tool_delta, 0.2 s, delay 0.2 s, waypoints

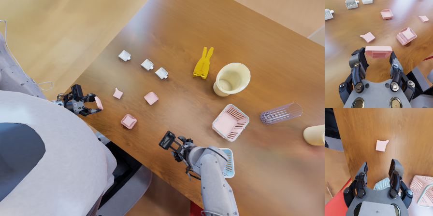R 76 746 14, -34 91 25, 58 0 81, 65. L -323 778 225, 82 49 30, 40 -11 -91, 63. Camera 847, 1 97 25, 100 -1 0

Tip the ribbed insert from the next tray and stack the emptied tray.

R499501500500500500501 L483499507498514501485
